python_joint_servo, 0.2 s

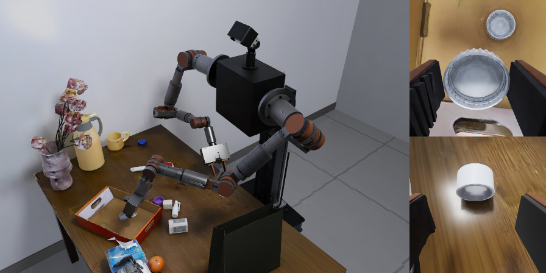R joints -78 76 17 -118 7 63 13, 223 -1 74, 14 69 -71, 98 -20 0, 56. L joints -133 -100 127 -58 -21 73 5, 738 53 115, 24 -32 -91, -81 -59 -1, 43. Torso joints 552. Base. Head 0 50. Camera 1070 1199 1307, -44 -70 -56, -85 53 0
right.servo_j([-1.363, 1.334, 0.294, -2.065, 0.121, 1.091, 0.226])
right.gripper.move(0.056)
left.servo_j([-2.326, -1.748, 2.210, -1.012, -0.364, 1.282, 0.087])
left.gripper.move(0.043)
torso.move(0.552)
base.move(0.000, 0.000, 0.000)
head.move(0.000, 0.870)

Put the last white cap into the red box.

left.servo_j([-2.320, -1.755, 2.214, -0.918, -0.360, 1.180, 0.111])
left.gripper.move(0.037)
